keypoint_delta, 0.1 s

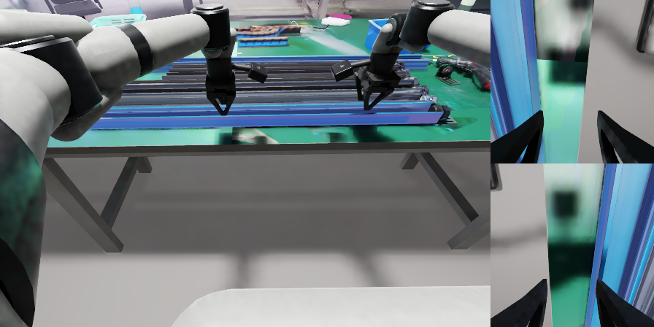R 311 348 568, 0 100 5, -3 -5 100, 42. L -63 346 554, 0 100 6, 4 5 -100, 46. Base. Camera 463, -1 71 70, 100 2 0

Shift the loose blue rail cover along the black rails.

R500500500500501495500500504 L500500500500500505500500496 B510500500
